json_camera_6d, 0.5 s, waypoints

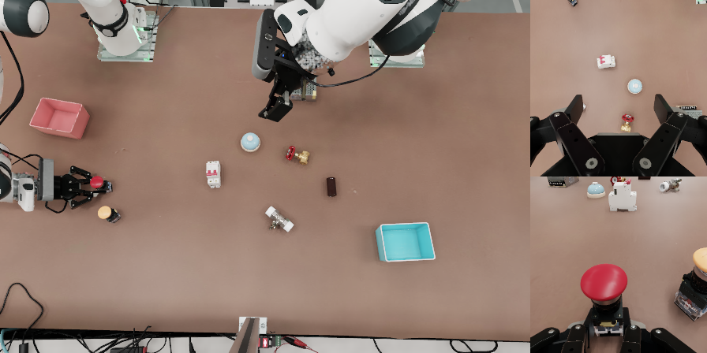R -531 36 1058, 81 2 59, 18 95 -27, 31. L -3 -171 713, -47 24 85, 8 -95 31, 88. Camera 1041, 1 -31 -95
{"right": {"position": [-0.531, 0.036, 1.058], "rotation": [0.565, -0.325, -0.758, 0.178, 0.946, -0.273], "gripper": 0.031}, "left": {"position": [-0.003, -0.171, 0.713], "rotation": [-0.880, -0.219, -0.422, 0.085, -0.946, 0.313], "gripper": 0.088}}

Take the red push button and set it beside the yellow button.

{"right": {"position": [-0.533, 0.052, 1.053], "rotation": [0.560, -0.332, -0.759, 0.138, 0.941, -0.310], "gripper": 0.000}, "left": {"position": [-0.003, -0.171, 0.713], "rotation": [-0.880, -0.220, -0.422, 0.087, -0.946, 0.313], "gripper": 0.088}}
